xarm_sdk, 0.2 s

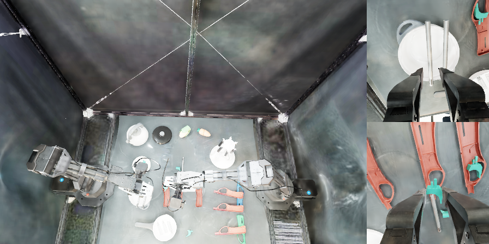R -3 29 62, -1 0 -100, 19 98 0, 21. L -45 225 111, 0 0 -100, -20 -98 0, 22. Camera -206 45 1264, 42 -2 -91, 2 -100 3
right.set_servo_cartesian([-3.3, 28.7, 62.0, -180.0, -0.6, 168.9])
right.set_gripper_position(283)
left.set_servo_cartesian([-44.6, 225.0, 111.0, 179.9, 0.0, -11.6])
left.set_gripper_position(299)

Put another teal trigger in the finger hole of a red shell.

right.set_servo_cartesian([-6.0, 28.0, 46.4, -179.7, -0.5, 169.0])
right.set_gripper_position(141)
left.set_servo_cartesian([-45.9, 225.6, 95.5, 180.2, 0.1, -11.6])
left.set_gripper_position(292)
